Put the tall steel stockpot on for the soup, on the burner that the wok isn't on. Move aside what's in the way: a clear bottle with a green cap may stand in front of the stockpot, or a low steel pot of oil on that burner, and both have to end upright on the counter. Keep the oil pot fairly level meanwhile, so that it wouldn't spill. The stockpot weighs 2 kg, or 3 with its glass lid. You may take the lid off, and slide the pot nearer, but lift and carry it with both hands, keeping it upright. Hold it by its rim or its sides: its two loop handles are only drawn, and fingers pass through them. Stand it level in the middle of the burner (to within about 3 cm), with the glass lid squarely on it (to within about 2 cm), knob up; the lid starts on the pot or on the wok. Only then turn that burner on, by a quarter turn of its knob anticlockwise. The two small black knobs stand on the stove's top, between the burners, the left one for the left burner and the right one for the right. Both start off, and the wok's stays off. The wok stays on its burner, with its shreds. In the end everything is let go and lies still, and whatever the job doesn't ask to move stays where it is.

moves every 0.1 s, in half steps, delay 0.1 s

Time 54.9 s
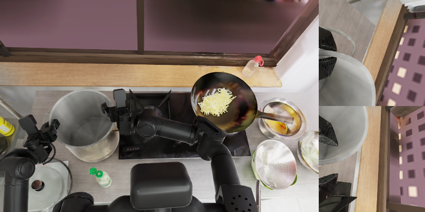C562 R459752386465563569593520530055e565709320 L390760364486563576593481532012e401725235

R500512502
R500512502
R498514500
R498516498
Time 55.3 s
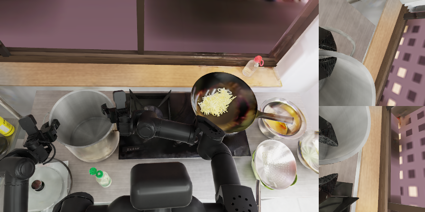C562 R459754386465563570594519530055e565708320 L390760364486563576593481532012e401725235

R498514498
R498512498
R498510498e498494504
R498512498e498492504
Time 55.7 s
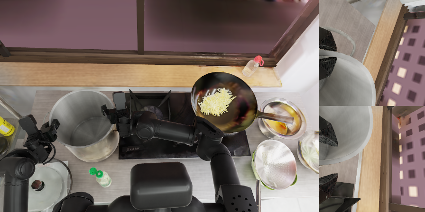C562 R458756386465563569593520530055e565709320 L390760364486563576593481532012e401725235

R500508500
R500508500
R498508500
R498510500
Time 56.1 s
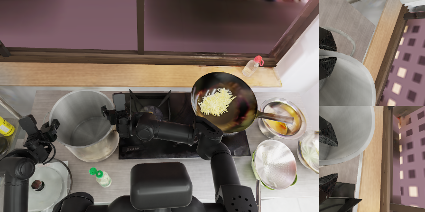C562 R458758386465563570594519530055e564708320 L390760364486563576593481532012e401725235

R498512498
R498512498
R498512498
R500508498
